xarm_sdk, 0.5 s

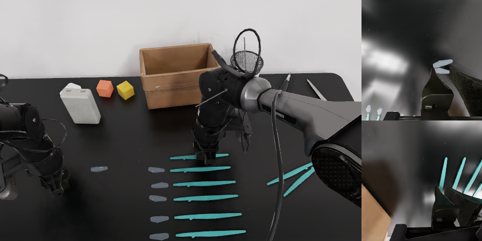R 363 -19 19, -6 12 -99, -100 -6 5, 17. L 301 306 12, 0 -1 -100, 88 48 0, 34. Camera 22 29 593, 61 0 -79, -1 -100 -1
right.set_servo_cartesian([363.4, -19.2, 19.4, 177.1, 6.9, -86.7])
right.set_gripper_position(144)
left.set_servo_cartesian([300.8, 306.2, 12.2, -179.7, 0.2, 118.5])
left.set_gripper_position(289)

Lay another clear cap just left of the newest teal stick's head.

right.set_servo_cartesian([345.6, -74.2, 48.7, 178.5, 5.1, -80.7])
right.set_gripper_position(480)
left.set_servo_cartesian([304.1, 301.2, 40.1, -180.3, -0.1, 108.1])
left.set_gripper_position(232)
